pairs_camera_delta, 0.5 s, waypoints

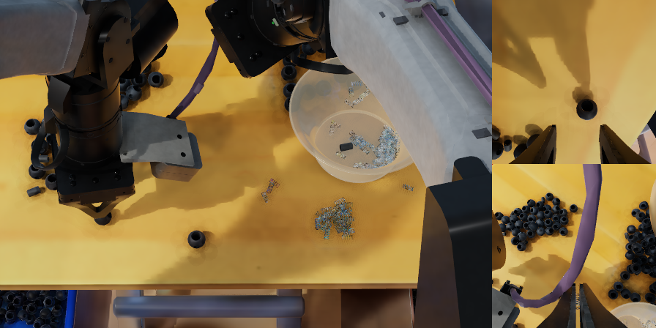R -10 -123 734, -41 -2 91, 76 -56 33, 2. L -146 29 808, -9 55 83, 21 83 -52, 30. Camera 755, 0 -50 -87

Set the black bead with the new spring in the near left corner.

R: position x=+0 y=+1 z=+0 rotation rx=-0.1 ry=+0.0 rz=-0.1 grip=-2 | L: position x=-1 y=+21 z=+16 rotation rx=-3.7 ry=-2.6 rz=+0.3 grip=-1
